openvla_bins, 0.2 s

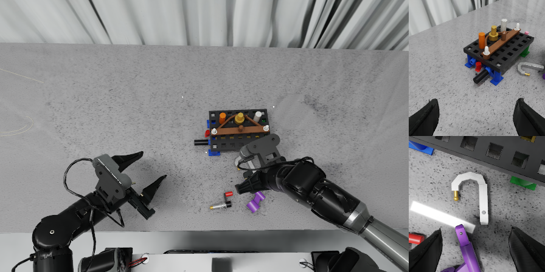R 141 95 685, -16 5 99, 92 -37 17, 59. L -123 71 595, 63 -49 60, 72 67 -21, 69. Camera 740, 0 -37 -93

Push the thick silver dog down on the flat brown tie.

128 128 128 127 129 127 152 128 128 128 128 128 128 179
